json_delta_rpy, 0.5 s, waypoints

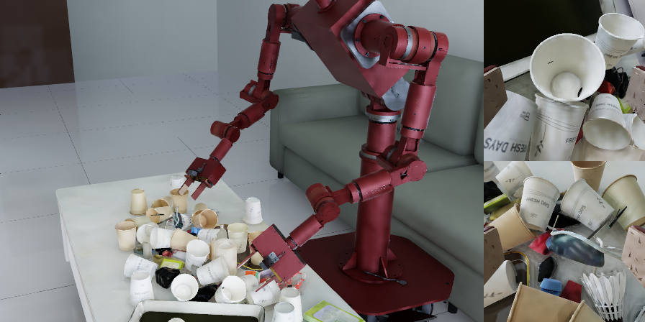R 497 -141 152, 73 35 -59, 34 -93 -13, 74. L 466 392 114, 72 -19 -66, 45 -59 67, 74. Camera 964 1673 955, -33 -88 -34, -94 35 0

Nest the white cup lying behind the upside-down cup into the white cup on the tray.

{"right": {"position": {"x": 5.8, "y": -56.6, "z": 1.9}, "rotation": {"roll": -0.8, "pitch": 0.9, "yaw": -5.2}}, "left": {"position": {"x": -0.1, "y": 0.1, "z": 0.1}, "grip": 1.00}}
